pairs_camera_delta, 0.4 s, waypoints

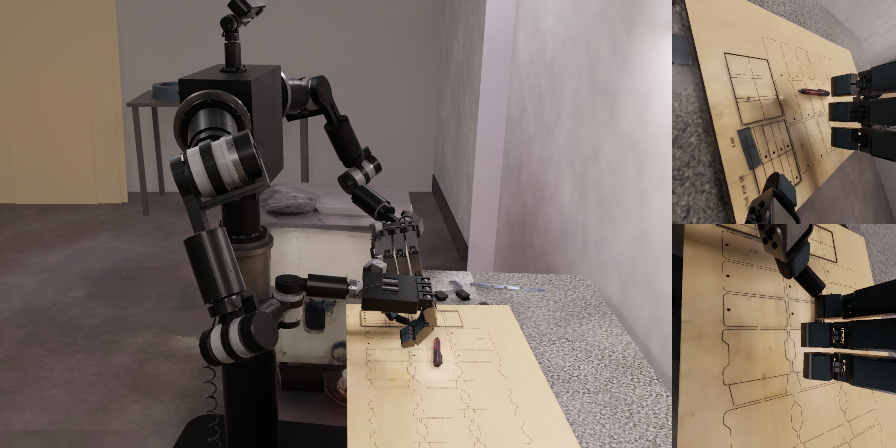R 157 232 1583, -4 81 59, -76 -41 51, 21, tips -113 -66 130, -105 -107 127, -69 -110 123, -47 -128 117. L 149 144 1787, 8 99 12, 44 7 -90, 71, tips -110 56 137, -128 137 136, -102 155 136, -78 174 128. Base. Camera 875, 0 -94 -34

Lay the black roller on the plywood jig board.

R: position x=-10 y=+40 z=+12 rotation rx=-15.7 ry=-0.6 rz=-2.8 grip=-1 thumb thumb_x=+0 thumb_y=+0 thumb_z=+0 index index_x=+0 index_y=+0 index_z=+0 middle middle_x=+0 middle_y=+0 middle_z=+0 ring ring_x=+0 ring_y=-1 ring_z=+0 | L: position x=-5 y=+30 z=+10 rotation rx=+0.6 ry=+1.2 rz=-0.4 grip=+1 thumb thumb_x=+0 thumb_y=+0 thumb_z=+0 index index_x=+0 index_y=+0 index_z=+0 middle middle_x=+0 middle_y=+0 middle_z=+0 ring ring_x=+0 ring_y=+0 ring_z=+0 | base forward=+0 left=+0 turn_left=+0.0
